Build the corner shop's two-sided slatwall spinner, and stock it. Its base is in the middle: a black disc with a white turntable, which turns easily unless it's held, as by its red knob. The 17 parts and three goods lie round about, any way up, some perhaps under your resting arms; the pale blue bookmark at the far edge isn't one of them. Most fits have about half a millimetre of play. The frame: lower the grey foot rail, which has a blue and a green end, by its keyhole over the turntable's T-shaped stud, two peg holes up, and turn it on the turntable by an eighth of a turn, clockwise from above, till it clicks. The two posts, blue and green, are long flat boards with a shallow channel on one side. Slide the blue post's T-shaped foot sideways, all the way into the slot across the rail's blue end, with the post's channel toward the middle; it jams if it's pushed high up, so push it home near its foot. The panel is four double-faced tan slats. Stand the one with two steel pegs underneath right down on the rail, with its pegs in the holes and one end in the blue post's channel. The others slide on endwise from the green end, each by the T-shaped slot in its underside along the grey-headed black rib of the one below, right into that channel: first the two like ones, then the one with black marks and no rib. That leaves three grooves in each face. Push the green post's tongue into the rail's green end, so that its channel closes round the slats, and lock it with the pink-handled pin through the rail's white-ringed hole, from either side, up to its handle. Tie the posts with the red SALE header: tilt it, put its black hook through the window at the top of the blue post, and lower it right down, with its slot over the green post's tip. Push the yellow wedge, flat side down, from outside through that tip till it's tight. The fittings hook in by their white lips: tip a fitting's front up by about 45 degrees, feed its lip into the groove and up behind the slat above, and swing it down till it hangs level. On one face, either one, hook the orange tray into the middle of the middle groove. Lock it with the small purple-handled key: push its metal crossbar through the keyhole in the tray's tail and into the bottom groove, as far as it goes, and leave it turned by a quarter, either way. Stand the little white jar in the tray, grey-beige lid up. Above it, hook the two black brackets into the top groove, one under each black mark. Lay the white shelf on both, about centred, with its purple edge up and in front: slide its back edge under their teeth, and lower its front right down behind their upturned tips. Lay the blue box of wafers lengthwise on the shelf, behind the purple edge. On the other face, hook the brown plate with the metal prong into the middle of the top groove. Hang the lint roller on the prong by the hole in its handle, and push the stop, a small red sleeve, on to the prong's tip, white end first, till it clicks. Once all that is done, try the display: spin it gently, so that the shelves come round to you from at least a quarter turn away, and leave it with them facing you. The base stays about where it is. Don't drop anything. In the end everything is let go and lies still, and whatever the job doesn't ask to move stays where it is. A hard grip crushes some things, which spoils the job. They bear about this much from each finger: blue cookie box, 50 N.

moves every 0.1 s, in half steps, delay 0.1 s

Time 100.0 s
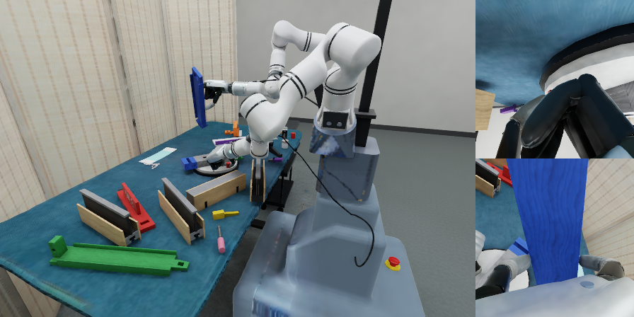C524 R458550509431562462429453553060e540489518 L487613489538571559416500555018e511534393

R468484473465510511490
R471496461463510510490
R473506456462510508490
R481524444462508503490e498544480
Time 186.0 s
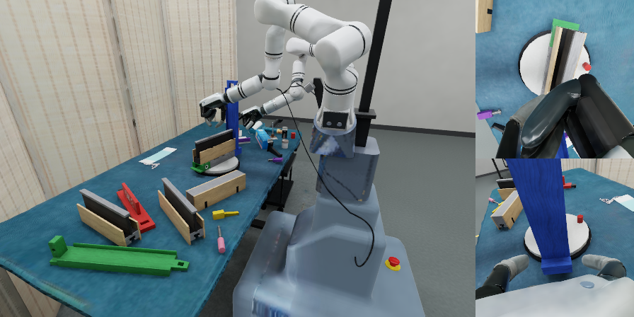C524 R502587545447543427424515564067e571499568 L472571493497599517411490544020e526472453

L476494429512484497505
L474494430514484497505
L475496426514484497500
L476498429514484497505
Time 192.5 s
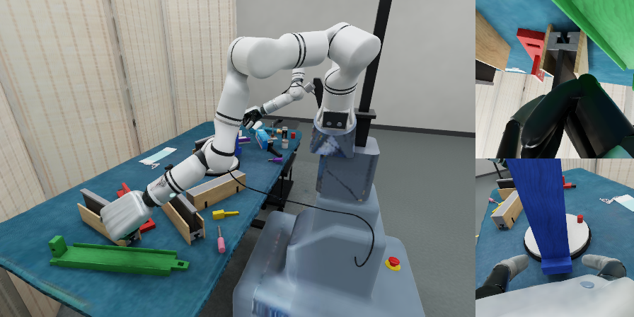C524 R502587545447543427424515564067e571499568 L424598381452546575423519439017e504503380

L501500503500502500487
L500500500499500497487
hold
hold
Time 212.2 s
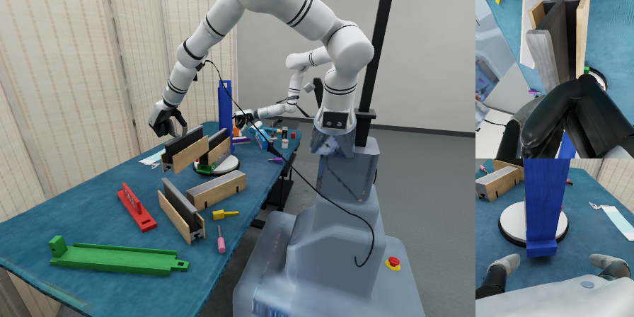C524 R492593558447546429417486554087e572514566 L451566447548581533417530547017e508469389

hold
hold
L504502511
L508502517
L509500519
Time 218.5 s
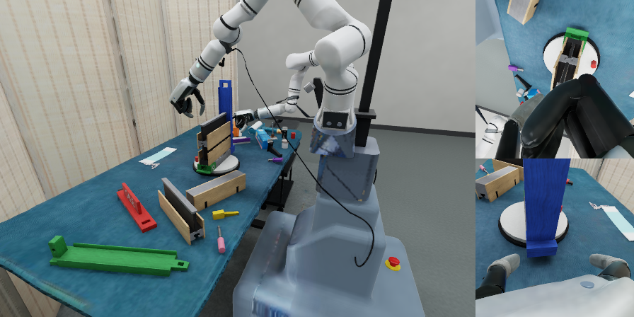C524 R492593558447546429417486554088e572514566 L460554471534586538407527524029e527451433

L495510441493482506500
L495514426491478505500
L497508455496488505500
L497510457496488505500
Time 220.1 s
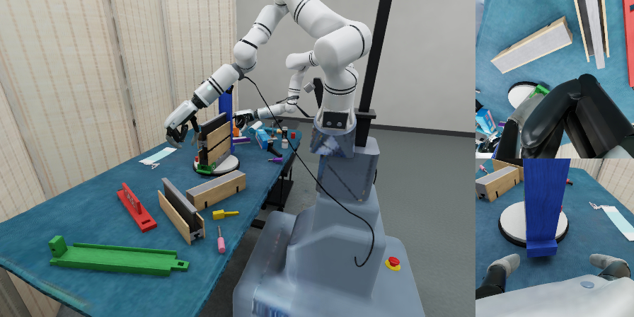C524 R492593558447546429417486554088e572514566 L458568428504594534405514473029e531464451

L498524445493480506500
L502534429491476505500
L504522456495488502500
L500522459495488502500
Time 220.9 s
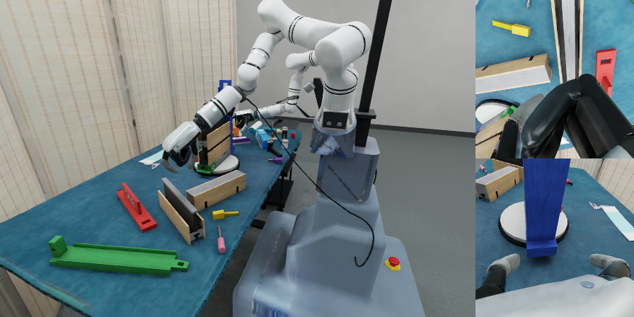C524 R492593558447546429417486554088e572514566 L459579408491596526413506450030e527482458

L497522472497490503500
L501524472496492500500
L501518477497494501500
L502516481497494501500
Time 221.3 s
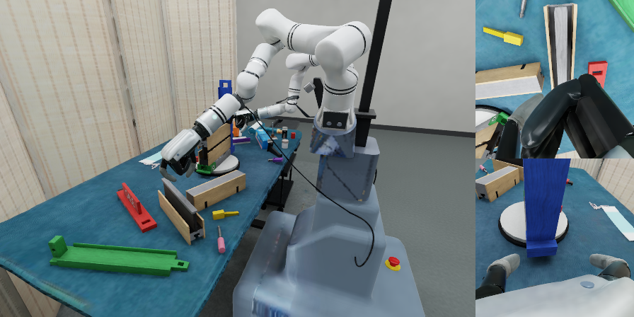C524 R492593558447546429417486554088e572514566 L458583403488596523416503445030e526489459

L500512485
L498510488499496502500
L499508487
L501510487497496501500
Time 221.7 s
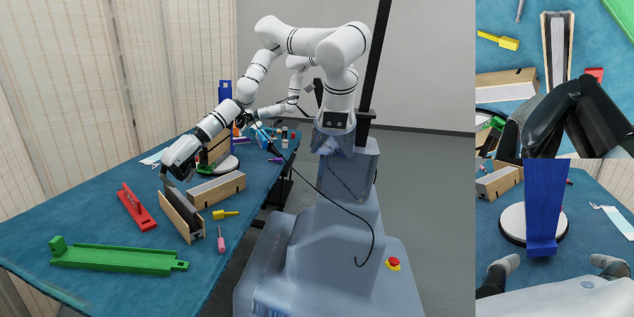C524 R492593558447546429417486554088e572514566 L458585400486597522418502443030e526493460

L501510487e505522504
L501506494
L500500496
hold
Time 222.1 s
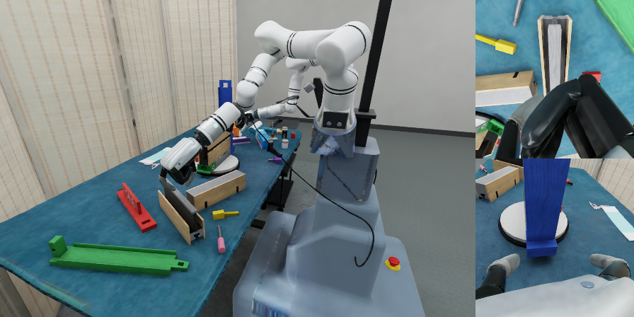C524 R492593558447546429417486554088e572514566 L458587399485597521419501441030e526497460

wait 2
L497518501
L496532505
L498532506
L497524503
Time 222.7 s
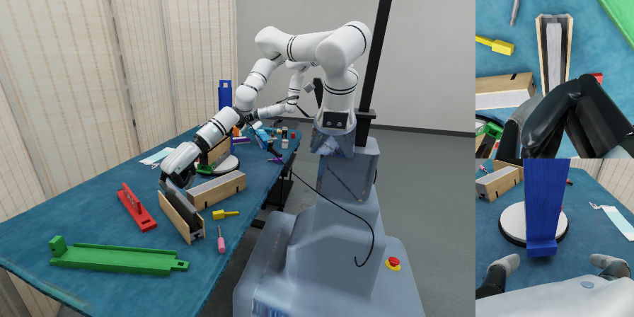C524 R492593558447546429417486554088e572514566 L458591399486597521419501441030e527501460

L497520503
L499518502
L499514502
L499510502
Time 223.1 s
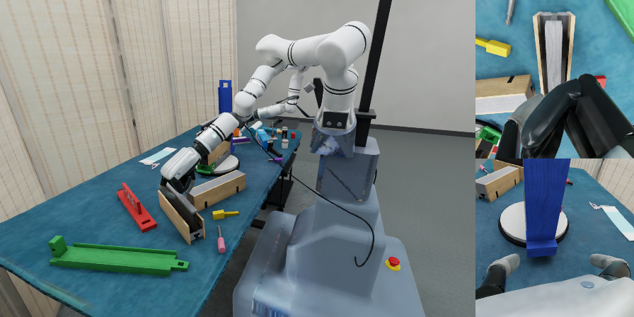C524 R492593558447546429417486554088e572514566 L457595400486597521419501441030e528506461

L499510502
L497512501
L498514499
L500508500500498500467
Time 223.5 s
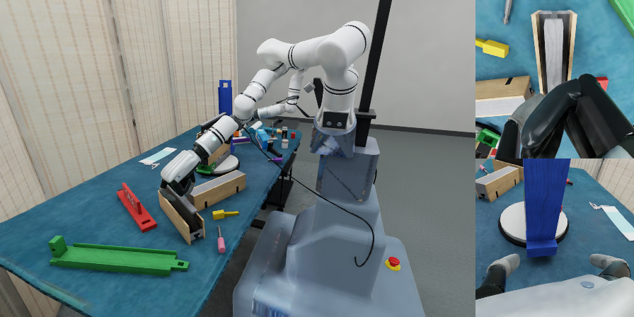C524 R492593558447546429417486554088e572514566 L457597401486597521419501441030e529508461

L501502498500498500467
L500500500500500500490e494492498
L499500502500500500490
L501500503502498501490
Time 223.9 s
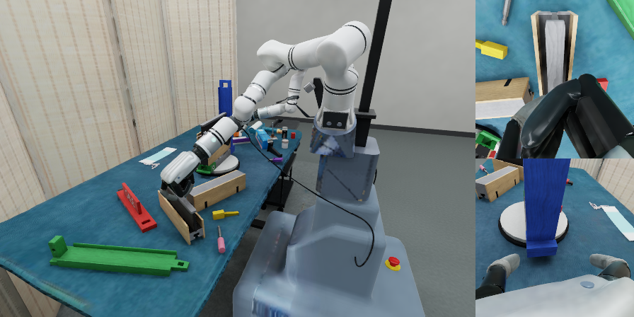C524 R492593558447546429417486554088e572514566 L457598400486597521419501441015e529509461

hold
hold
hold
hold
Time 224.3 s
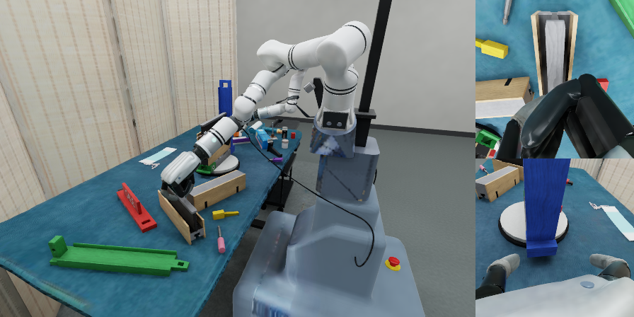C524 R492593558447546429417486554088e572514566 L457598401485597521420501441015e529508461

L500476500
L500454500
L493442501
L495442502
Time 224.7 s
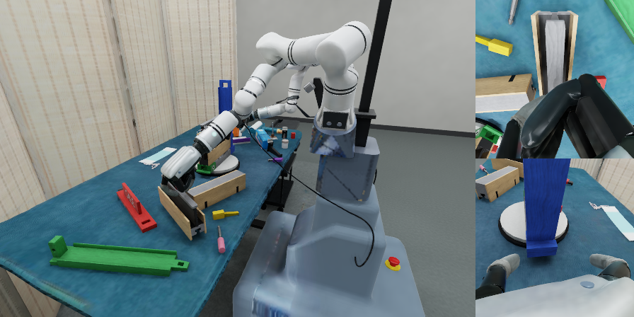C524 R492593558447546429417486554088e572514566 L457592400486597521420501440015e528503461

L497464501
L496488500
hold
hold
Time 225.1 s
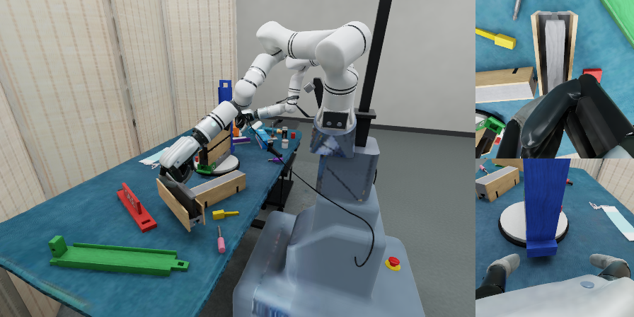C524 R492593558447546429417486554088e572514566 L457587401486597521420501441015e527495460

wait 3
L496476509500516500490
L492456518500530500490
L487442529501534503490
L490440537502534501490
L487434545502536501490
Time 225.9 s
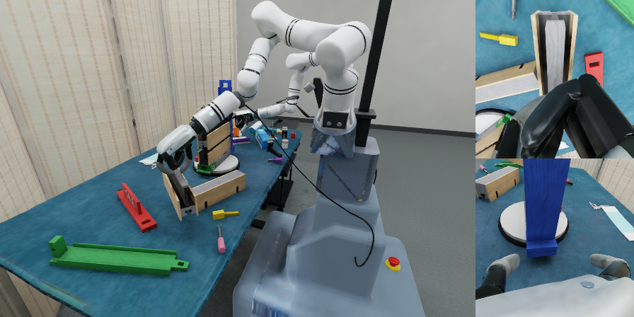C524 R492593558447546429417486554088e572514566 L455578405490597523409501458015e523482455

L483432549501536503490
L482432551501534503490
L484434552501534503490
L483434554501536503490
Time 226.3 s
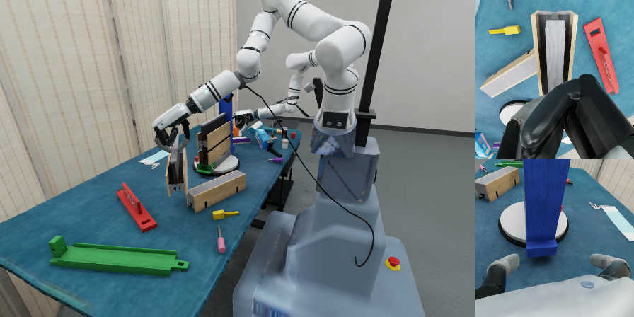C524 R492593558447546429417486554088e572514566 L452564415496597525401500483015e523466446

L484438556502536501490
L484442558504534502490
L484446558501534503490
L488458558501536503490
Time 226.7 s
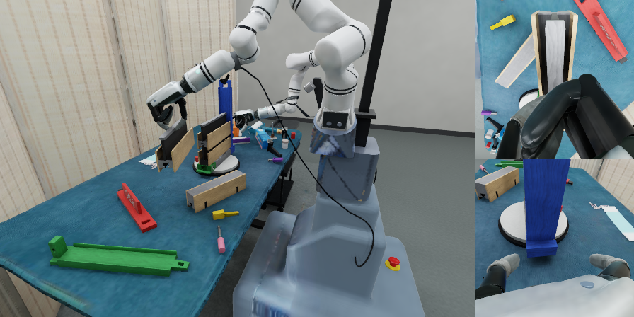C524 R492593558447546429417486554088e572514566 L449552426502597526400500509015e526454436

L491470555502532501490
L494484534500520500490
L499498528500514500490
L504506530500512500490
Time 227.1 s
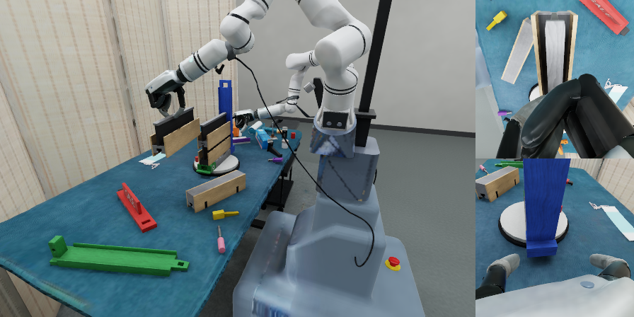C524 R492593558447546429417486554088e572514566 L448547435506597525404499528015e527449428

L504506532500512500490
L500504524500510500490e494502493
L504502517
L504500515
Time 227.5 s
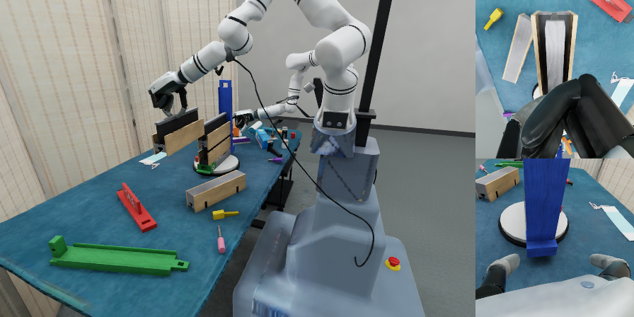C524 R492593558447546429417486554088e572514566 L448548440508597524406499535015e526450428

L506500516
L508502517
L508502517
L506502516
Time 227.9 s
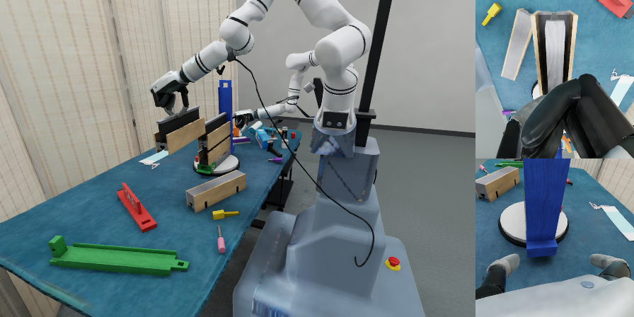C524 R492593558447546429417486554088e572514566 L449548443508597525406498535015e527449430

L505502509
L503502503
hold
hold
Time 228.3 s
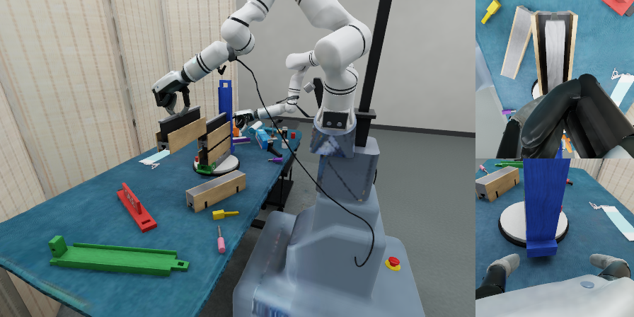C524 R492593558447546429417486554088e572514566 L450548444508597525406499535015e528449431

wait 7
L501500503
L501498503
L504498506
L503500508
L502500510
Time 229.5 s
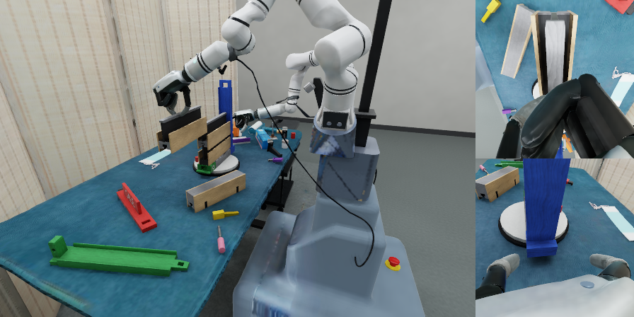C524 R492593558447546429417486554088e572514566 L450548445508597525406499535015e528449432

L505500509
L504500511
L505502509
L502502505
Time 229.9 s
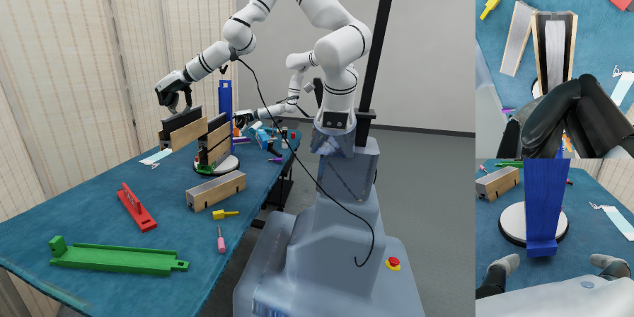C524 R492593558447546429417486554088e572514566 L451548447508597525406499535015e529450433

hold
hold
hold
L505500509
L507500514501500503490
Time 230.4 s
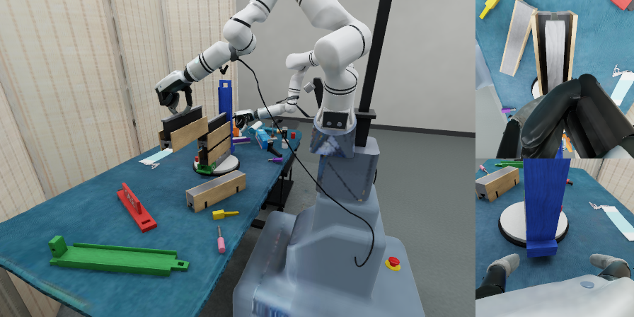C524 R492593558447546429417486554088e572514566 L451548448508597525406499535015e529450434

L508500517
L505500513
L505500513
L506500511
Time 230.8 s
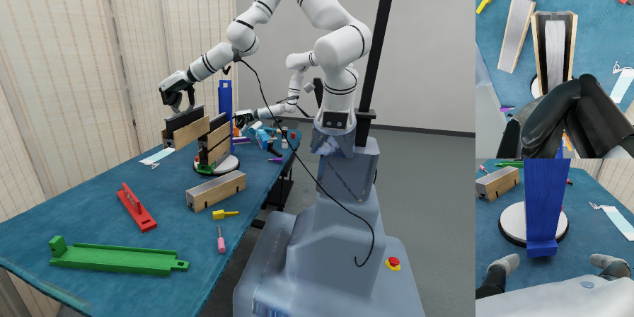C524 R492593558447546429417486554088e572514566 L452548451507597525406497535015e531450437

L506500511
L504500506
hold
hold
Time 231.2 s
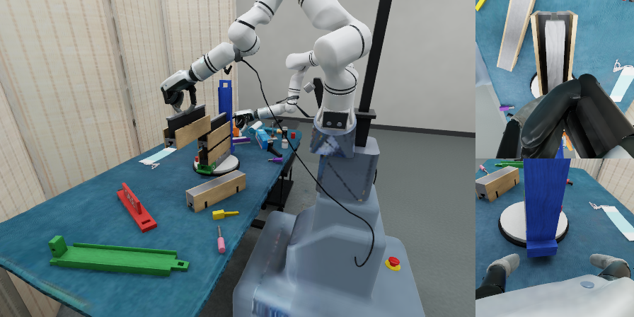C524 R492593558447546429417486554088e572514566 L453548453507597525407497535015e533451439

hold
L508500521
L517500547
L522500560
L522500560
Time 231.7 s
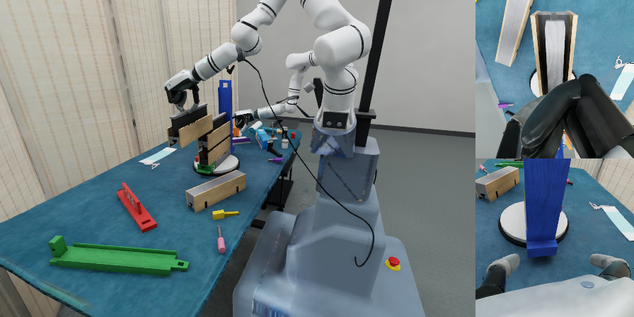C524 R492593558447546429417486554088e572514566 L455548458507597525406498535015e537452443

L521500557
L521500557
L521500557
L522500560
